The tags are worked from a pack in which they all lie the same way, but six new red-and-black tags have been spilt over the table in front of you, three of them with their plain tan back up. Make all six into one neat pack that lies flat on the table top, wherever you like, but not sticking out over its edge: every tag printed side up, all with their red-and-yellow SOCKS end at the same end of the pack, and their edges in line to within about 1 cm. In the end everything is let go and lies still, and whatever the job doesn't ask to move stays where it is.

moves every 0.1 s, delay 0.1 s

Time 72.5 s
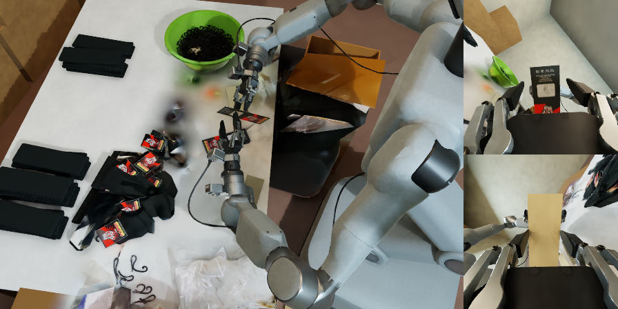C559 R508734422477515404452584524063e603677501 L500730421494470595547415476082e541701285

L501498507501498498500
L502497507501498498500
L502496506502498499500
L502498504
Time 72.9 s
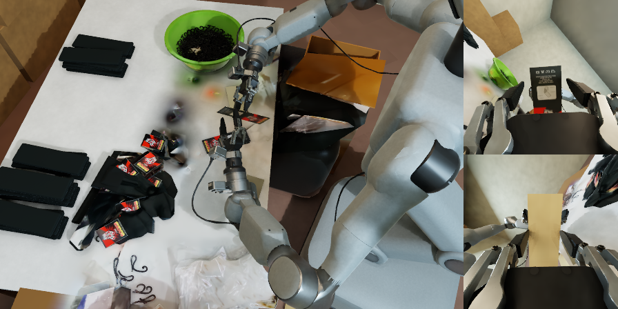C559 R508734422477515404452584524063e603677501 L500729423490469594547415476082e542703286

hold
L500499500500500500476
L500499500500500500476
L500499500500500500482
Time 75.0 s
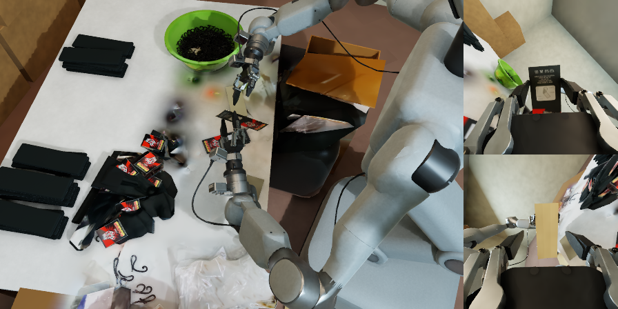C559 R509732433478517404451583526082e604674503 L501733422491476597554418484062e541700283

R501515531513498508500 L500519498487499514500
R500521533514498508500 L502517501488500513500
R500517523510499505500 L502510502492501508500
R499518521511498505500 L502511503492501508500
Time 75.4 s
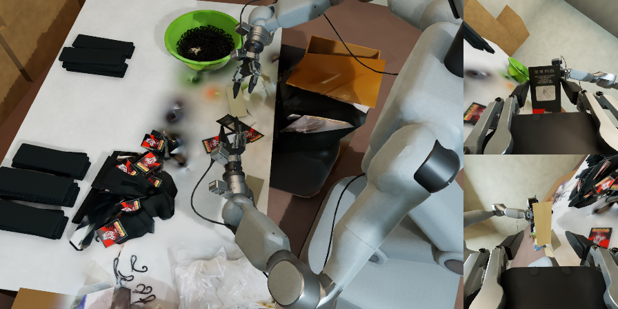C559 R510737443478529407442573536082e604671504 L501739421493490599567426497062e540696281

R500524524514496507500 L502515504489502512500
R499517520510497506500 L502509503493501509500
R499518519510497506500 L501509503493502509500e501499499
R499525523514495507500 L503516505489503512500e500498499
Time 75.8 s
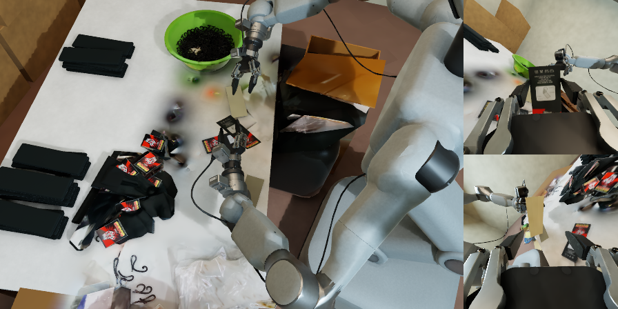C559 R510745451479541411434561544082e602670503 L501745422495501600577436505062e539694281

R498517517510497504500 L499508503493501508500
R497516516510497505500 L501507504493502508500
R499524520514494507500 L502515504489504512500
R498527524516493507500 L502515506488505514500
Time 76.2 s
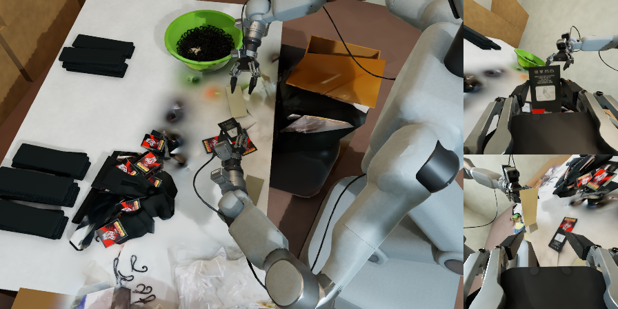C559 R509753458481553418426547548082e600669502 L501751423497515599585449510062e538693281

R497526524516493507500 L501514506488506514500
R498525522516492507500 L502514506488507514500
R499525521516491506500 L501513506488507514500
R498524519516491506500 L502513507489507513500
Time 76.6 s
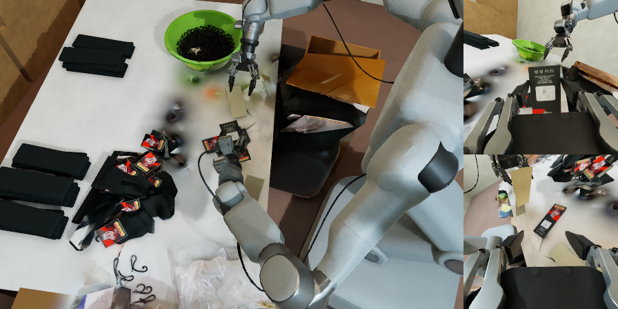C559 R509763466484569430416528547082e596667500 L502758425500532595595470510062e535691282

R498523519516491506500 L502512508489508513500e494502508
R499521517515489505500 L502513507489509513500
R499520515515489504500 L500509508490509512500
R498520515515489504500 L500510507489510512500
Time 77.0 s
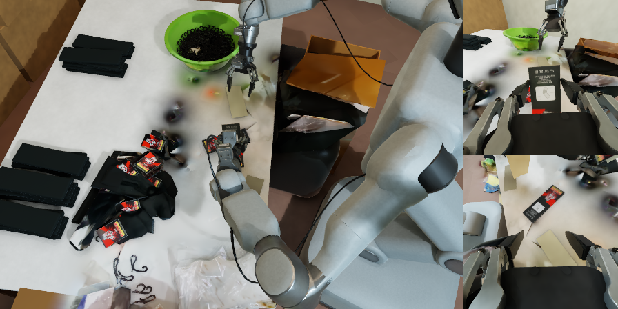C559 R508773474487582444408511539082e593665498 L502765427504548587599489502062e532690285

R500519514515488504500 L502511507489511512500
R499519512515488503500 L502510507489511511500
R499517511515488502500 L501511506489511511500
R499516510514487501500 L500510505489512511500
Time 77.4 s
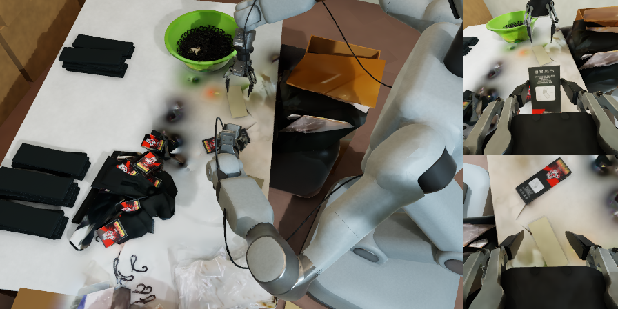C559 R508781479490592462403500524082e588663495 L503770429507563577599505487062e527689291

R500516510514487501500 L500511505489513510500
R500516510514487501500 L499510505490513510500
R501514509514487500500 L499510504490513510500e488500523
R500513507514486499500 L499511503489514509500e488499525
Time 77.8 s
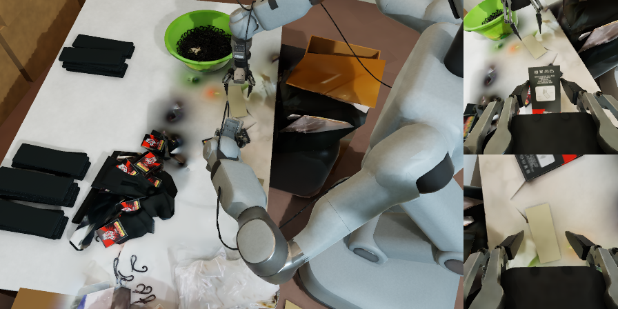C559 R508787484495598480400495505082e583661491 L503774430510575565593517467062e521688299

R499512506514486498500e489503488 L499509505489514508500
R499510505512489498500e492506490 L497509504489514508500
R501509500508492498500 L498509503489515507500
R502506499505495499500 L498509503489515506500
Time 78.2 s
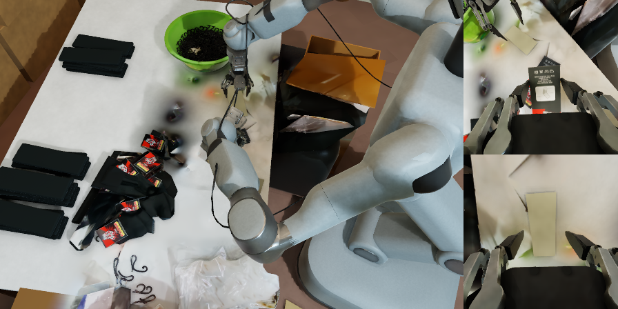C559 R507791486499600497401498486082e579661486 L504778431513586550581520445062e516687310

R502504500 L497508503490515506500
R501502501 L497508502490515506500
R499500502 L497509501489516506500
R500500502 L497508502490516505500
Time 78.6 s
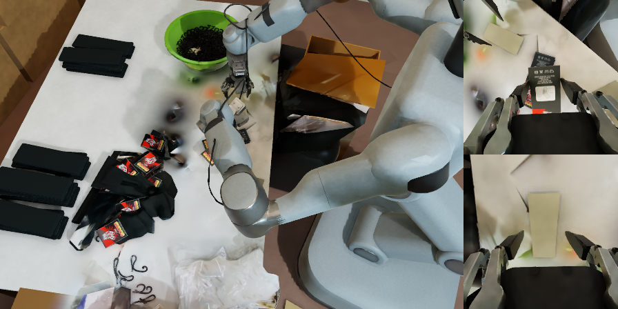C559 R508792485500600500401500483082e578661485 L504782432515593533565516426062e511683323

Re504506504 L496507501491515503500e496497532
Re505507504 L495504499494509502500e499500521
R501502498 L496504501493509502500
L497505500491514502500
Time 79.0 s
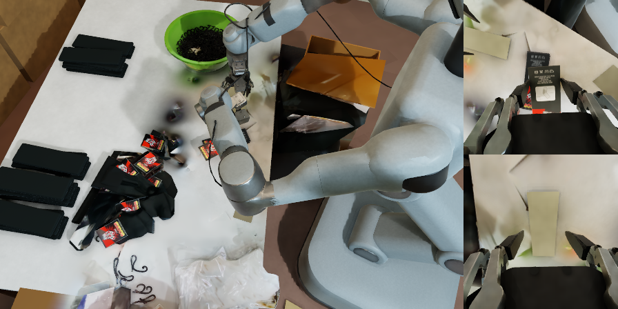C559 R507792486499600500401499483082e579662486 L504784432517597520549509413062e510682335

L498503502494510502500
L494503499495507502500
L496504497494509501500
L498502501496506501500
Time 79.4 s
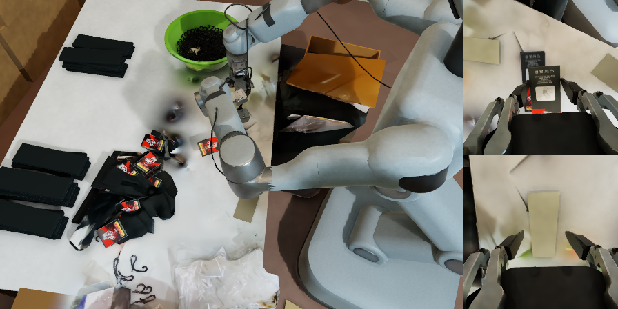C559 R507792486499600500401499483082e579663486 L504786433517598507533501406062e509680344

L496501499
L496500498
L497500498
L498500498
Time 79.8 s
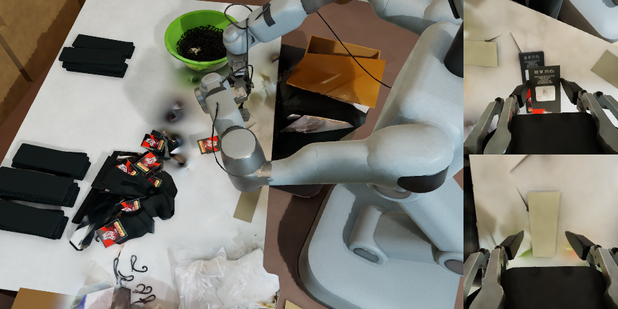C559 R507792486499600500401499483082e579663486 L504786433517598506532500405062e510680347

L498500499
hold
hold
hold
hold
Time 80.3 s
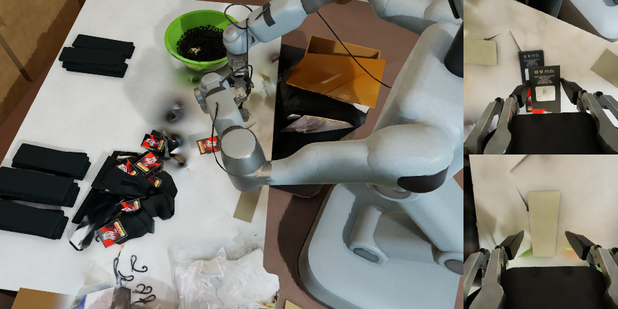C559 R507792486499600500401499483082e579663486 L503786433517598506532500405062e510680348

L507503510
L514506521
L518516525
L516526522500499499500
L509525510
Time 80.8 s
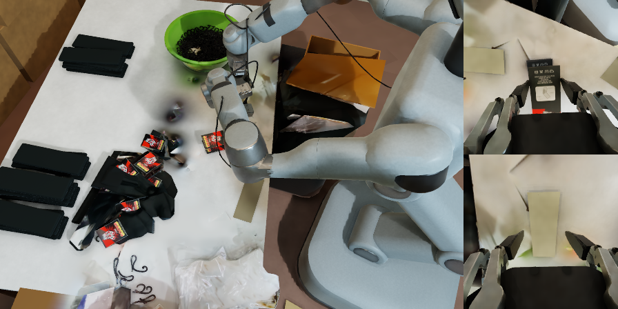C559 R507792486499600500401499483082e579663486 L508790441516598506532500405062e512682354

L504518503
L499509499
L501504500
hold
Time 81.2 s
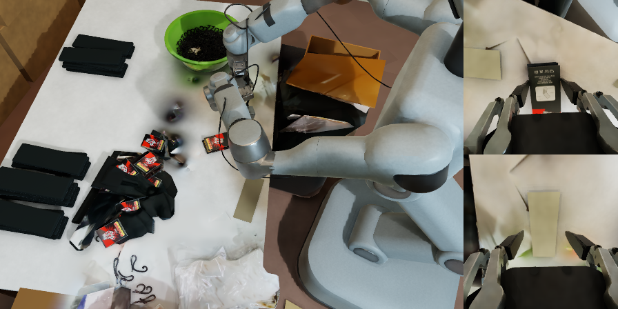C559 R507792486499600500401499483082e579663486 L509795442517598505533500406062e514686358

hold
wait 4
L500500500500500500521
L500500500500500500521
L500497500500500500515
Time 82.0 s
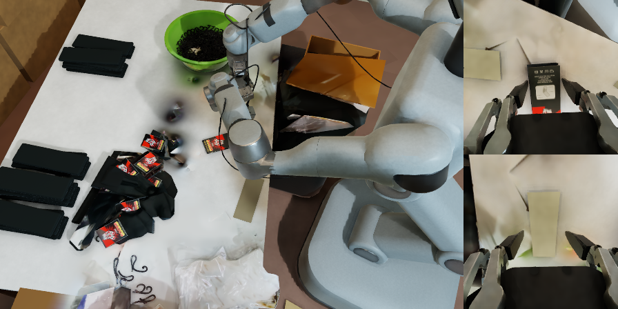C559 R507792486499600500401499483082e579663486 L510796442517598506533500406073e514686358

L500494500
L500481500
L499470501
L499470503504496498500
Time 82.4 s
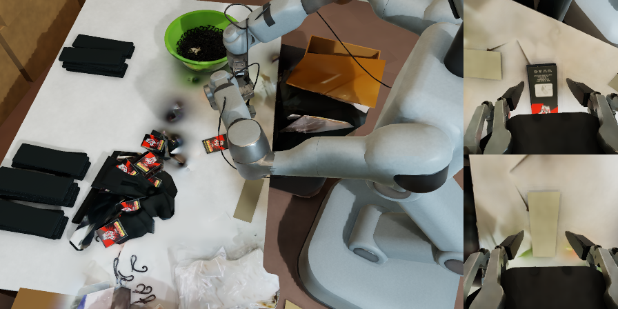C559 R507792486499600500401499483082e579663486 L510792442517598505533499406082e513684356

L500476503506492496500
L499476501507488493500
L500473504509486491500
L498473504509486490500
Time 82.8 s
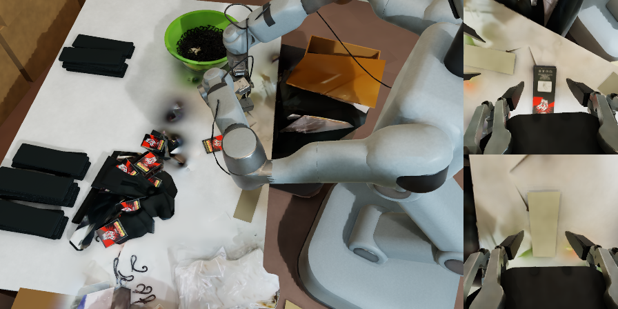C559 R507792486499600500401499483082e579663486 L509780443524595518548505412082e510682346

L499474504509486490500
L499474506509486489500
L498475504508486488500
L497476504508486488500
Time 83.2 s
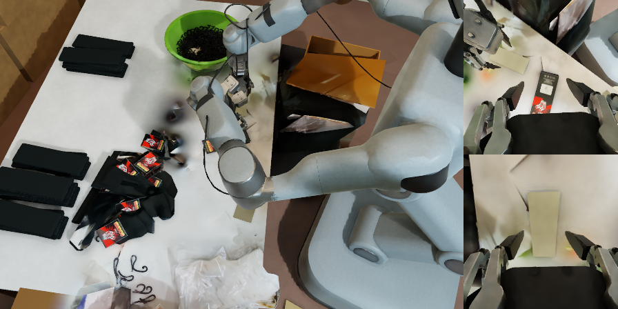C559 R507792486499600500401500483082e579663486 L509771445532589533564506423082e510683336

L497476505508487488500
L498477505507488487500
L498478505507488486500
L496480504506487486500
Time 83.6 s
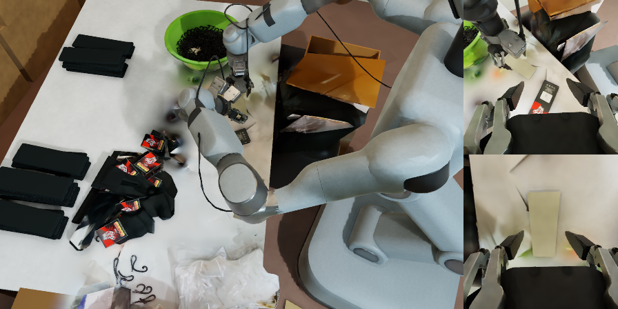C559 R507792486499600500401500483082e579663486 L508761447541576550578499438082e512687328

L494481503506487486500
L496480504506489485500
L495482503506489484500
L496483503506490484500e509516493
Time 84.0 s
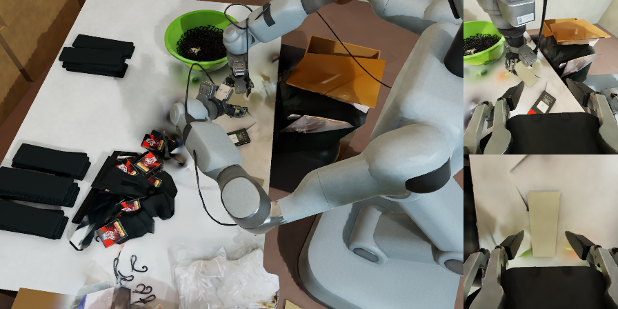C559 R507792486499600500401500483082e579663486 L507753449547561564586485451082e515691324

L496484503505490484500
L497483504505491483500
L497484504505492483500
L497486504505492482500
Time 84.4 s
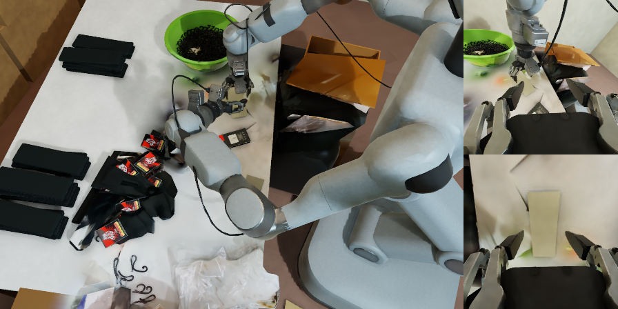C559 R507792486499600500401500483082e579663486 L506747451550546573586470460082e517696322

L498486504505493482500
L498487504505494482500
L498487504505494482500
L498488504505495481500
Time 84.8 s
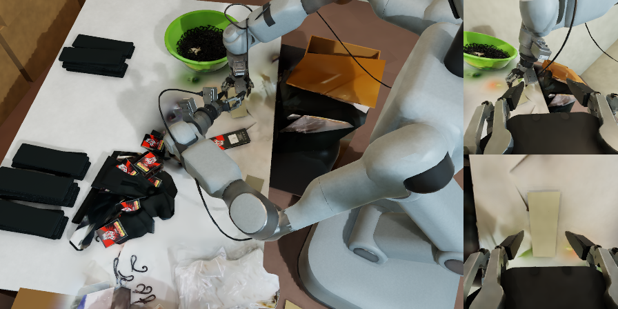C559 R507792486499600500401500483082e579663486 L506740453552525582579449465082e521702323

L498489504505496481500
L498490505505496481500
L499490504505496481500
L499491504505498481500
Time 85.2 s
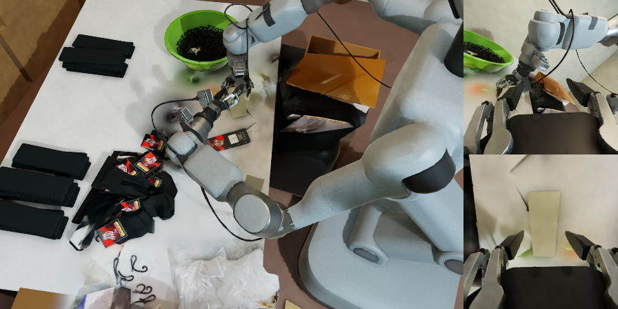C559 R507792486499600500401500483082e579663486 L506736455552507585566434465082e524706326

L500492504505499481500
L499493505505499481500
L500495505505499481500
L500497505504500483500e503504515
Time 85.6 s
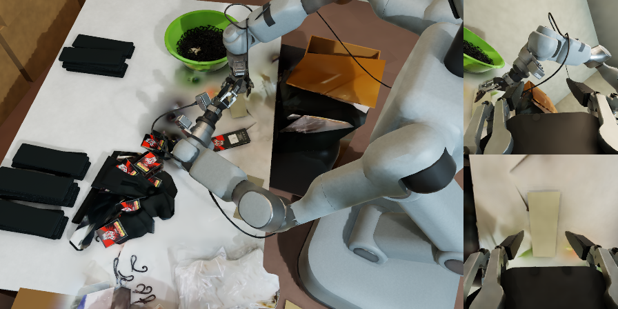C559 R507792486499600500401500483082e579663486 L506732457550486585546421460082e527711331

L500498503503501486500e500501513
L500502501501501494500
hold
L499498500
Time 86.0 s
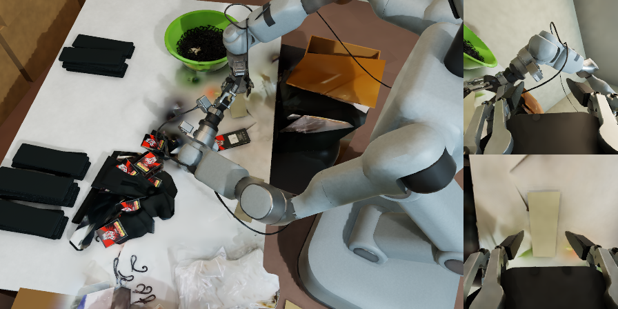C559 R507792486499600500401500483082e579663486 L506732458547476585533416457082e528712336

L500497500
L500497500
L500498500
hold
